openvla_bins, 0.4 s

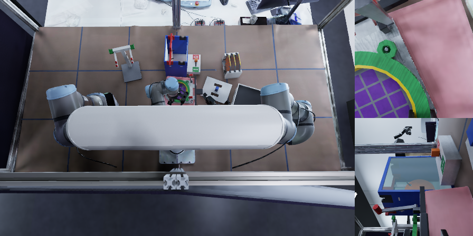R 197 -164 1566, -64 -75 16, 0 21 98, 43. L -28 -132 1532, 1 20 98, -42 89 -18, 22. Camera 1607, -1 -21 -98

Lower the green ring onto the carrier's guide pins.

128 128 128 128 128 128 122 128 129 131 128 128 128 0
